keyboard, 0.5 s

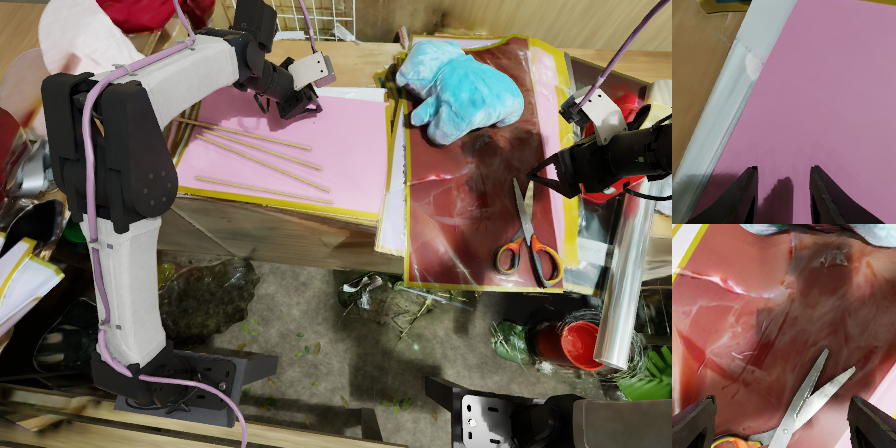R 318 441 265, -35 85 38, 86 14 49, 65. L -76 513 484, 55 78 30, 29 16 -95, 27. Camera 585, -5 93 37, 100 6 0

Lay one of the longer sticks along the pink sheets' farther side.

R> a15 f7 s87 k23 e28 l10 x6 L> a123 r8 s14 i1 e17 j27 x8
